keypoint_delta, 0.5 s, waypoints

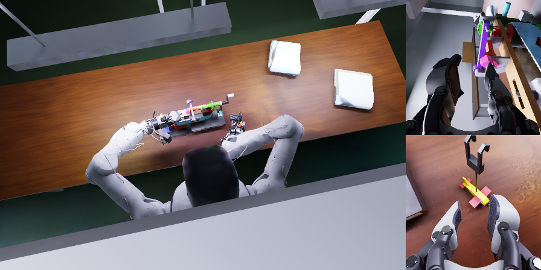R 209 1341 384, 28 63 73, 96 -16 -22, 35. L -136 1194 383, 94 5 33, -1 99 -13, 29. Camera 1425, 0 97 23, 100 1 0

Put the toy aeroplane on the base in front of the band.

R515533541497500501506498499 L500500500500505500500496501
